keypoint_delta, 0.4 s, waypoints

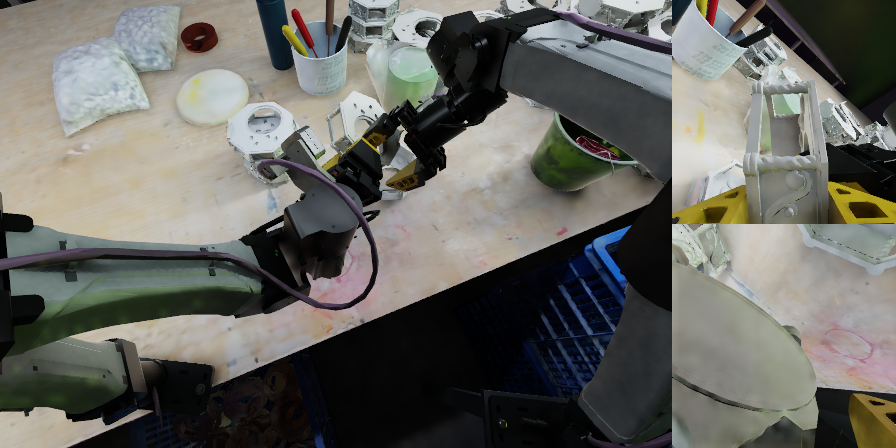R 56 421 290, -71 69 -16, 65 54 -53, 59. L 10 380 285, 23 13 96, 65 -75 -5, 36. Camera 554, -3 91 41, 100 3 0

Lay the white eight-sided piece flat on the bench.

R503483498528523488472479535 L500498501475527502523472498
